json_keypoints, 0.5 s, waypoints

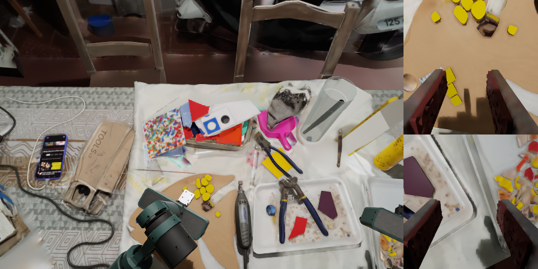R 373 -338 133, 30 -17 -94, -47 -88 1, 41. L 409 159 119, 24 -12 -96, -49 -87 -1, 28. Camera 231 101 848, 50 2 -87, 0 -100 -2
{"right": {"points": [337.1, -318.3, 246.3, 387.0, -311.3, 133.2, 358.3, -365.3, 133.7]}, "left": {"points": [380.3, 173.4, 234.6, 397.8, 138.0, 118.8, 421.1, 179.8, 119.4]}}

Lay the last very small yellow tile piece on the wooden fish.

{"right": {"points": [337.2, -318.4, 246.3, 387.2, -311.3, 133.2, 358.3, -365.5, 133.7]}, "left": {"points": [379.5, 187.1, 241.2, 398.5, 152.3, 125.5, 419.1, 195.0, 125.7]}}
